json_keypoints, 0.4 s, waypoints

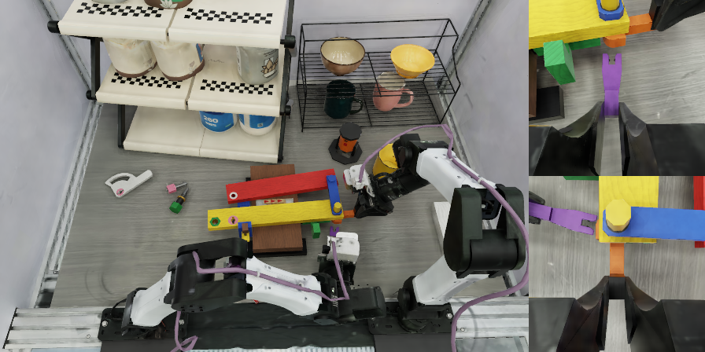R 244 -210 81, -4 71 -71, 100 7 1, 14. L 146 -141 64, 94 -15 -30, -15 -99 2, 14. Camera -193 21 953, 53 0 -85, -2 -100 -1
{"right": {"points": [249.0, -294.8, 166.1, 226.7, -211.2, 81.2, 260.7, -208.9, 81.5]}, "left": {"points": [33.3, -122.9, 99.7, 143.8, -157.9, 64.2, 148.9, -124.7, 63.4]}}

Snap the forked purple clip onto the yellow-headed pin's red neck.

{"right": {"points": [248.9, -294.8, 166.1, 233.4, -210.7, 81.3, 253.8, -209.3, 81.4]}, "left": {"points": [34.6, -120.7, 98.2, 145.9, -148.9, 61.9, 149.0, -129.2, 61.6]}}
